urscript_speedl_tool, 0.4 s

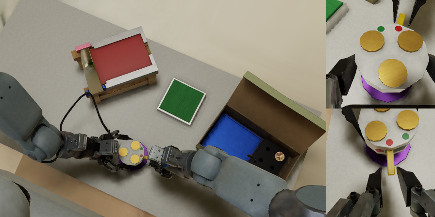R -33 1283 156, -50 85 16, 30 0 95, 22. L -95 1287 179, 77 63 -1, -1 0 -100, 78. Camera 1380, 0 97 24, 100 0 0

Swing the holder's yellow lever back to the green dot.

speedl(in_tool([0.001, 0.040, 0.001, 0.02, -0.01, -0.04]), a=5) # right
rq_move(218) # right
speedl(in_tool([-0.004, 0.019, -0.006, 0.00, -0.01, 0.00]), a=5) # left
rq_move(160) # left
